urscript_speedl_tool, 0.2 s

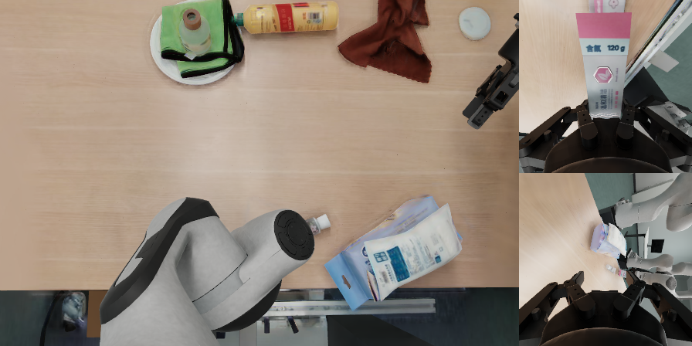R 392 733 236, -48 56 -67, -34 -83 -45, 85. L -94 848 -43, -47 86 -21, 42 1 -91, 54. Camera 922, 2 98 18, 100 -2 0

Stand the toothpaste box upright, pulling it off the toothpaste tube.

speedl(in_tool([0.001, 0.000, 0.003, 0.02, 0.01, -0.02]), a=5) # right
rq_move(1) # right
speedl(in_tool([0.002, -0.001, 0.001, 0.00, 0.00, 0.00]), a=5) # left
rq_move(213) # left
